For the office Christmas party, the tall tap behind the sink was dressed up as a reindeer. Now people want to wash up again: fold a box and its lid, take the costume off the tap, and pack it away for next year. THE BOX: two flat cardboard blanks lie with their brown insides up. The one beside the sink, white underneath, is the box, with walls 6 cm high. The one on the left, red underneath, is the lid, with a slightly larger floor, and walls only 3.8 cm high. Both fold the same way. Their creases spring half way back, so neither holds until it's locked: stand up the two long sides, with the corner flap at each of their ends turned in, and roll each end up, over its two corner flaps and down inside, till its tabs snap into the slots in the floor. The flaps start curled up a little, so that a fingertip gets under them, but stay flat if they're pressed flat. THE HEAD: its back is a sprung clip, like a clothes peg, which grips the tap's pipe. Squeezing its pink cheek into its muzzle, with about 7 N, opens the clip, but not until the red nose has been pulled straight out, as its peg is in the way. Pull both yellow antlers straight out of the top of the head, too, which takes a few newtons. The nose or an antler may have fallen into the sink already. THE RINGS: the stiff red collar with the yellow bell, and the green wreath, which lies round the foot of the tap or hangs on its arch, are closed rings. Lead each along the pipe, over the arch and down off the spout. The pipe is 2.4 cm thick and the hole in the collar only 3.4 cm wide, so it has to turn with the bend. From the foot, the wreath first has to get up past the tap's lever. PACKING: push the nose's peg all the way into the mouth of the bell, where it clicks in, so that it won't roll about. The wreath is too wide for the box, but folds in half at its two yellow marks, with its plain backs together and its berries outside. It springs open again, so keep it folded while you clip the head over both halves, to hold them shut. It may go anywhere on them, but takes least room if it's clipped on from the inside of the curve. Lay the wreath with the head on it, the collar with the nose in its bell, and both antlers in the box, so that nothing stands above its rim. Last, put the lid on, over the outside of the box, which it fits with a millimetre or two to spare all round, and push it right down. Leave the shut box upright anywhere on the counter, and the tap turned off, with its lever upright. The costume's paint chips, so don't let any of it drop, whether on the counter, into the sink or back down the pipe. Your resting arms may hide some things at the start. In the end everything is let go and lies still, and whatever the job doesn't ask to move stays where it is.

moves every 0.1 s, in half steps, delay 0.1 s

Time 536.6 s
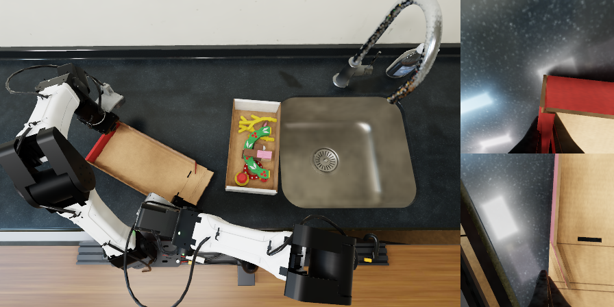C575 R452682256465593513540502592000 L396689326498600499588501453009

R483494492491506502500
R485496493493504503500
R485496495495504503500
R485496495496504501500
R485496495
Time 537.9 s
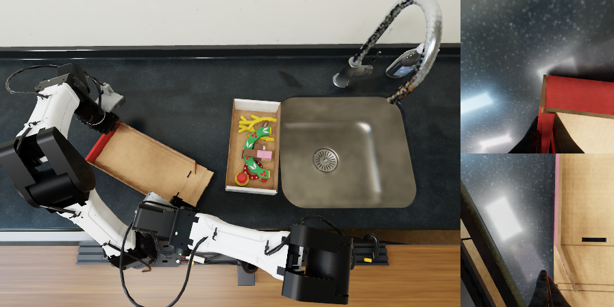C575 R451682256465593512543505590000 L396689326498600499588501453009

R491496496
R491496496
R491498496
R491498496
R493498496
R495498497
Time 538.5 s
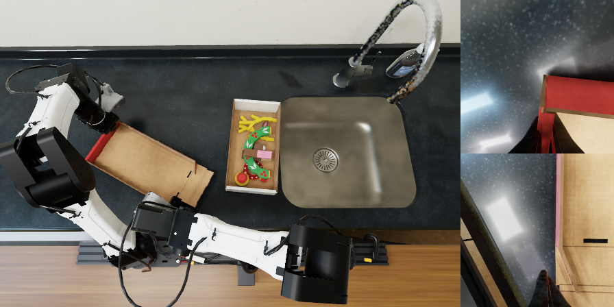C575 R451682255465593512543505590000 L396689326498600499588501453009

R494498499
R494498499
R495498497
R495498497
R494498499
R494498499
R495498497
R494498499
R494498499
R494498499
R495498497
R494498499
R494498499
R496500497
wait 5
R498514502
R497526504
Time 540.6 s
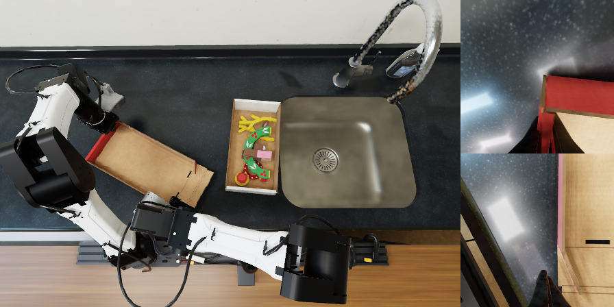C575 R450682255465593511544506590000 L396689326498600499588501453009

R497538505
R505546507
R516540510
R527532516499500494500
R531522527
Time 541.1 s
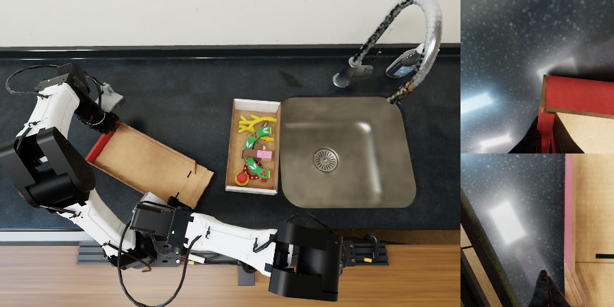C575 R448686255462592511543507590000 L396689326498600499588501453009

R532518535
R535516546
R533512546
R523508539
R510506539
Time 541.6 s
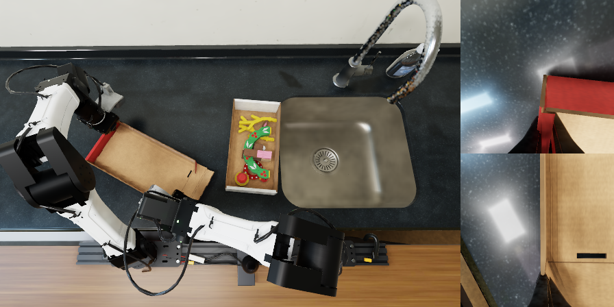C575 R450687260463593509544509589000 L396689326498600499589501454009

R501506545
R495504552505500497500
R496504548507502497500
R501500545508502500500 L503502496
R507478544510504500500 L504502493
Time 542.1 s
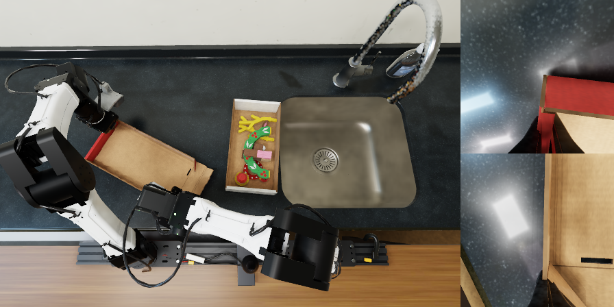C575 R449688261464593505541511590000 L396688327497600500589503454009

R511460545510504500500 L503502495
R512444543512504500500 L503502495
R510432541515502505500 L503502495
R514434540523490507500 L503502495
R519438537531480508500 L503502496
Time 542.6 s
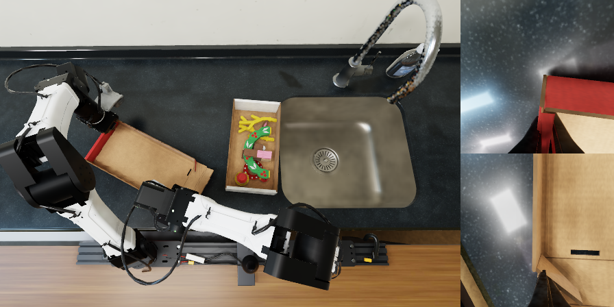C575 R451686262468594504541510591000 L396688327497600499589502454009

R528450534536470505514 L503502496
R539468526538464502505
R549486522538460495500
R549490518540458494500
R547488518540456496505
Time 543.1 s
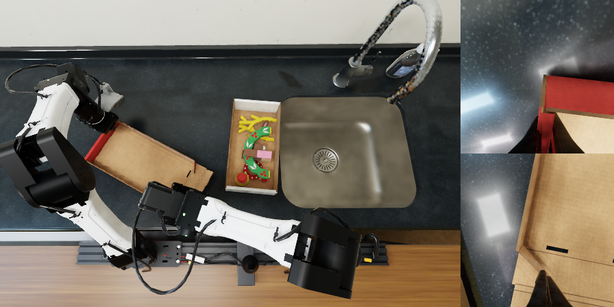C575 R454680265463592513523495597001 L396688326497600499588502453009

R548486516540456496505
R548486516540456496505
R546488514540456494505
R548490514540456494506
R548490514540456494505
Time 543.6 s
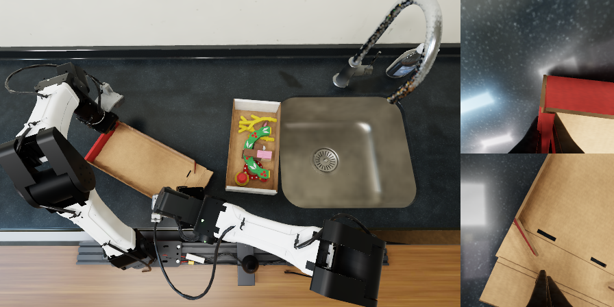C575 R460679266459589520496476597002 L396688326497600499588502453009

R548490514540456494505
R549492512540456494500
R547492512540456492500
R549494510540456492500
R547494512540458492500
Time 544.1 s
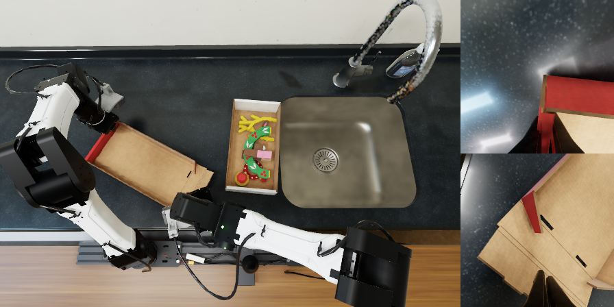C575 R466679265453584526467456584004 L396689326498600499588501453009

R549496512538458492500
R548496514538458492500
R550498514538458494500
R549498512538458494500
R549500508538456492500
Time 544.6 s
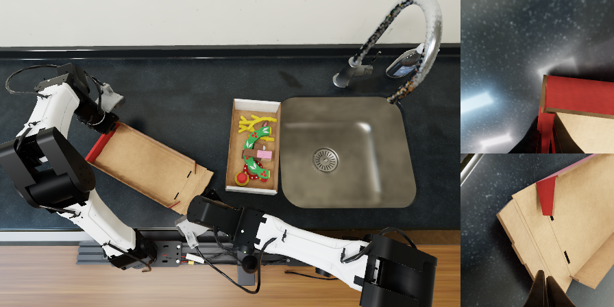C575 R472678266447580530449442564004 L396689326498600499588501453009

R544504507534458493500
R540510506532462492500
R529522506524470495500
R524532505518478493500
R520530504511486494500
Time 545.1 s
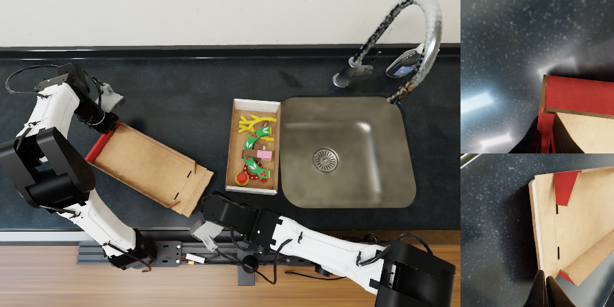C575 R476678267442575532437434540004 L396689326498600499588501453009

R520534502507490493500
R520538504504494493500
R520540504501498494500
R520538504501498494500
R520538504499500494500
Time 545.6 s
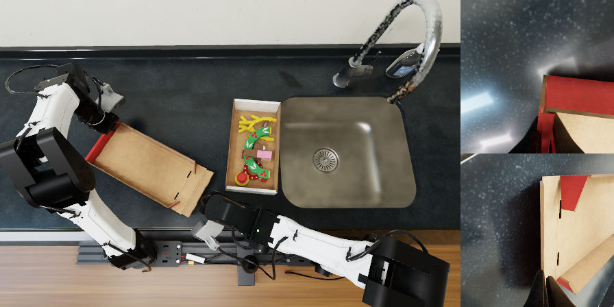C575 R475681267440573532435432534004 L396689326498600499588501453009

R520536504499500494500
R522530504501500494500
R524526505
R524522505
R524520503
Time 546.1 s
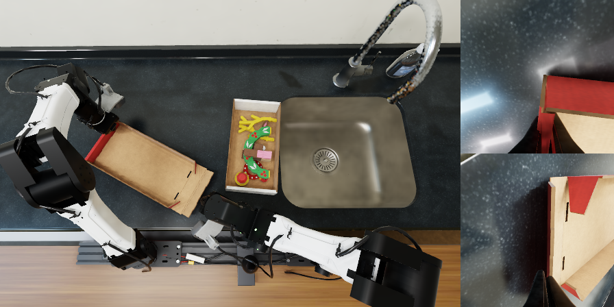C575 R474684268440574531435432534004 L396689326498600499588501453009

R524520503
R524518503
R524518503
R524518505
R524518503
R524518503
R524518503
R524518503
R524518503
R524518503
R518512504
R507502504
hold
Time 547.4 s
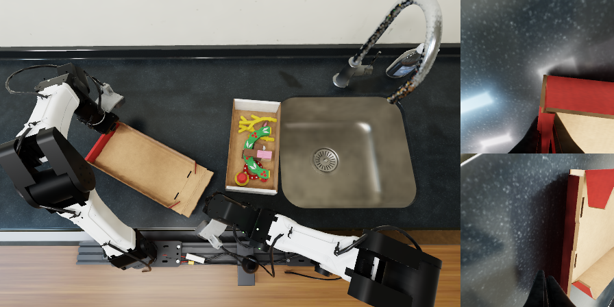C575 R477687268442575531433434534004 L396689326498600499588501453009

hold
hold
hold
hold
hold
hold
R500496502
R498496502
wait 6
R495504505
R489512512
R482516517498498498505
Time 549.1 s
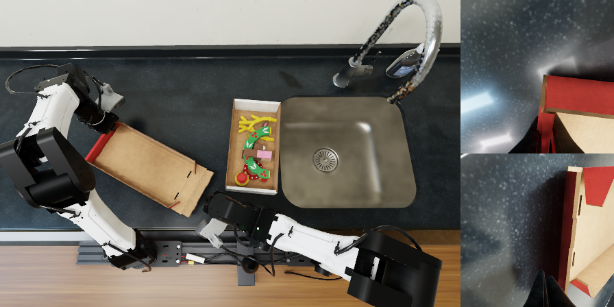C575 R477686269441574532434433533004 L396689326498600499588501453009

R476522516497498495505
R464512517
R453498521
R457490520501500504507
R466486517503500505507
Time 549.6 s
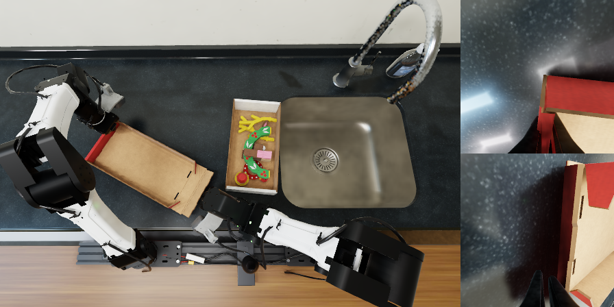C575 R473689271442575531433434534009 L396689326498600499588501453009

R471482514505500507510
R471478514504500509507
R468480518504500509509
R463482519506500509506
R459482520506500509508
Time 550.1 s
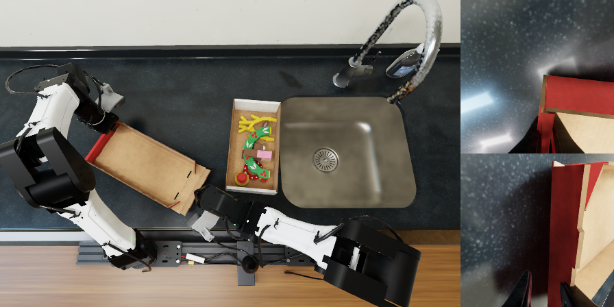C575 R470686273438571533437430532025 L396689326498600499588501453009

R461486521504500509506
R459488522504500509500
R456490524505500507500
R454492523505500507500
R454494523503500507500
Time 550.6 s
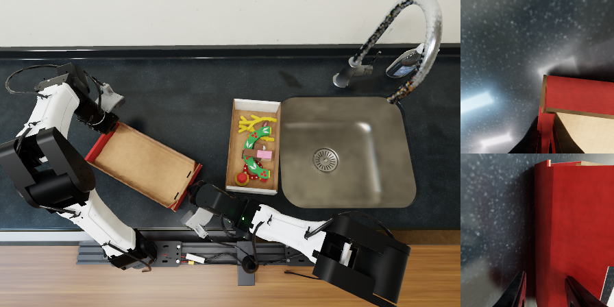C575 R465685275434567534440426530030 L396689326498600499588501453009

R463496519
R470500516
R471502514
R471502514
R471504514
